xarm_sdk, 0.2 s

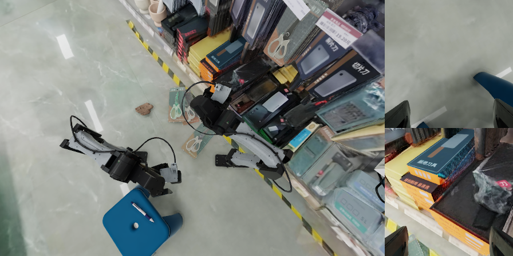R 261 -180 358, 92 -19 -34, -25 -95 -16, 69. L -132 13 269, -19 -47 -86, -94 -15 30, 72. Camera -108 -102 957, 31 4 -95, 5 -100 -3
right.set_servo_cartesian([260.7, -180.1, 357.7, -154.6, -68.2, -38.6])
right.set_gripper_position(600)
left.set_servo_cartesian([-131.7, 12.7, 268.8, 161.1, -24.4, -72.7])
left.set_gripper_position(622)

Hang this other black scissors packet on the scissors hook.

right.set_servo_cartesian([217.1, -170.0, 296.5, -166.1, -55.8, -30.2])
right.set_gripper_position(624)
left.set_servo_cartesian([-130.8, 20.4, 289.3, 158.5, -25.8, -72.2])
left.set_gripper_position(624)
